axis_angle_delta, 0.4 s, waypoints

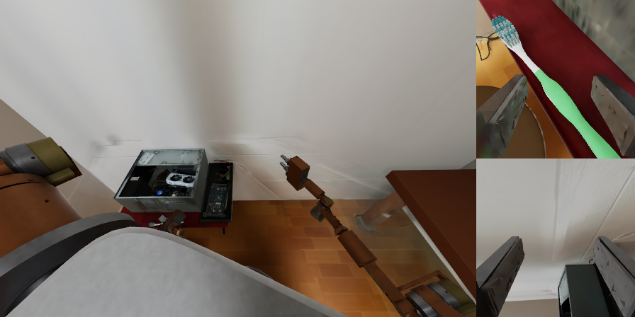R 704 41 276, 64 76 -10, -4 -10 -99, 44. L 248 551 40, 14 71 -69, 98 -20 0, 39. Base. Head 23 49. Camera 114 22 919, 60 28 -75, 38 -92 -4

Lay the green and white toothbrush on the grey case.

right rotation: -0.74 -0.48 0.47 0.1; gripper: 4.4
left position: 0.4 -0.4 -0.7; rotation: 0.02 -0.02 1.00 9.9
base: 0.0 0.0 0.0
head: 0.0 -0.1
